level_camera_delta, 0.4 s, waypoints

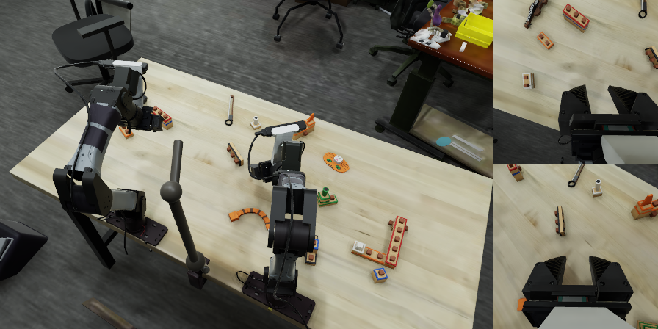R 66 974 790, -31 62 73, 94 7 34, 51. L -313 849 843, 6 87 50, 99 1 -14, 51. Camera 1064, 0 78 63, 100 0 0

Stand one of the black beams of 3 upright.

R432502554519488501501 L500500500500500500499
